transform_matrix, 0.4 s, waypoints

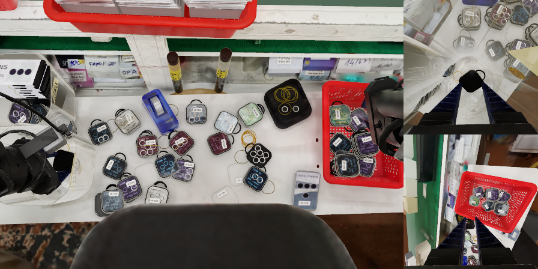R 328 -346 172, 33 -16 -93, -93 -20 -30, 23. L 253 291 49, 22 -31 -93, -80 -60 1, 49. Camera 148 -20 887, 19 0 -98, -2 -100 0
right matrix: 0.140 -0.933 0.331 0.328 -0.967 -0.200 -0.156 -0.346 0.211 -0.298 -0.931 0.172; gripper: 0.023
left matrix: 0.553 -0.803 0.222 0.253 -0.742 -0.596 -0.307 0.291 0.379 0.005 -0.925 0.049; gripper: 0.049

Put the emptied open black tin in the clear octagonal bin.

right matrix: 0.140 -0.933 0.330 0.328 -0.967 -0.200 -0.155 -0.345 0.211 -0.298 -0.931 0.172; gripper: 0.024
left matrix: 0.555 -0.802 0.221 0.255 -0.742 -0.597 -0.304 0.293 0.375 0.005 -0.927 0.038; gripper: 0.030
